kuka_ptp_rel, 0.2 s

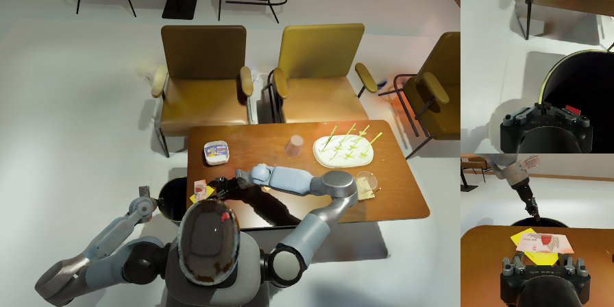R joints -150 -49 87 102 63 6 -28, 364 77 606, -11 84 -53, 99 14 0, 67. L joints 91 -28 -33 -128 -102 34 -53, 339 333 503, 43 1 -90, 18 -98 8, 4. Camera -80 -41 1778, 50 1 -87, 5 -100 2

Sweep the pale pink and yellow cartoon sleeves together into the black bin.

R: PTP_REL {A1 -0.34, A2 -1.46, A3 0.46, A4 0.11, A5 0.48, A6 -0.77, A7 1.28}
R: GRIP(65.9)
L: GRIP(0.0)
